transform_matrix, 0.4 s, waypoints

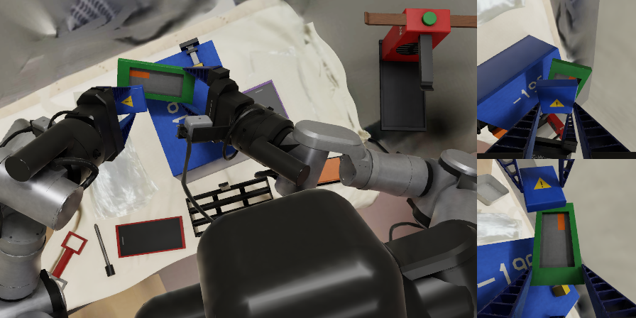R 428 19 220, 72 59 -37, 65 -37 67, 70. L 415 124 268, 53 -41 -75, 77 -15 63, 48. Camera 125 9 1110, 16 -5 -99, -30 -95 0
right matrix: -0.258 0.646 0.719 0.428 0.723 -0.365 0.587 0.019 0.641 0.671 -0.372 0.220; gripper: 0.070
left matrix: 0.368 0.766 0.528 0.415 0.900 -0.153 -0.407 0.124 -0.231 0.625 -0.746 0.268; gripper: 0.048

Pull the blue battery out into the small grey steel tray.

right matrix: -0.257 0.645 0.719 0.428 0.723 -0.366 0.586 0.019 0.641 0.671 -0.372 0.221; gripper: 0.029
left matrix: -0.058 0.826 0.560 0.428 0.939 0.235 -0.249 0.187 -0.338 0.512 -0.790 0.249; gripper: 0.005
